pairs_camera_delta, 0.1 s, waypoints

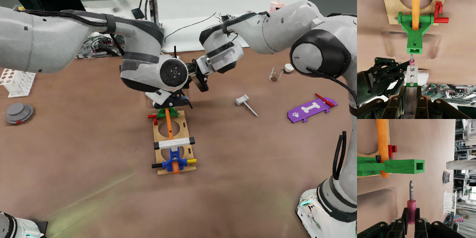R -51 -153 1047, -86 41 31, -49 -48 -73, 13. L -51 -149 908, -13 -11 99, -98 16 -11, 20. Camera 857, 0 -62 -79

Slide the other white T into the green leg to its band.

R: position x=+0 y=-1 z=+0 rotation rx=+0.2 ry=+0.2 rz=+0.4 grip=-13 | L: position x=+8 y=+7 z=+10 rotation rx=+0.0 ry=+0.2 rz=+3.3 grip=-20
